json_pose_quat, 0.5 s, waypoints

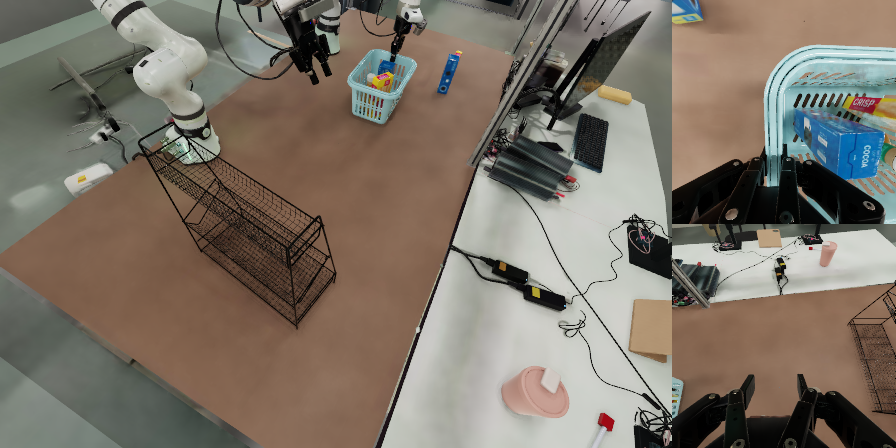R 444 -375 386, 55 -7 -83, -13 -99 -1, 58. L 461 296 179, -4 -8 -100, 5 -100 8, 19. Camera 860 -1146 865, -22 54 -81, 88 47 7
{"right": {"position": [0.444, -0.375, 0.386], "rotation": [0.015, 0.955, -0.064, 0.291], "gripper": 0.058}, "left": {"position": [0.461, 0.296, 0.179], "rotation": [0.040, 0.999, 0.023, -0.021], "gripper": 0.019}}

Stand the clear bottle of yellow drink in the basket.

{"right": {"position": [0.441, -0.374, 0.379], "rotation": [0.018, 0.960, -0.058, 0.274]}, "left": {"position": [0.438, 0.440, 0.184], "rotation": [0.044, 0.999, 0.024, -0.001], "gripper": 0.000}}
